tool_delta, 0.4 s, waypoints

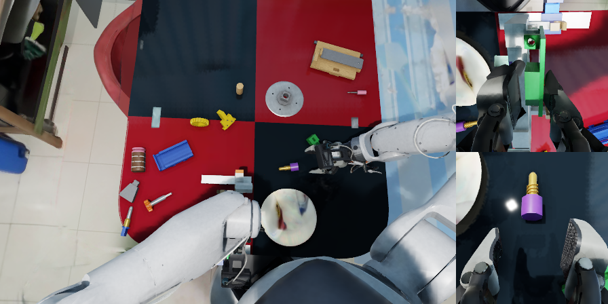R 262 932 179, -75 66 -11, -13 2 99, 59. L 4 821 -60, -1 97 -25, -100 0 4, 17. Camera 994, 0 97 22, 100 0 0

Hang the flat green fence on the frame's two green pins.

R489499497499500498501 L499501500499500500483
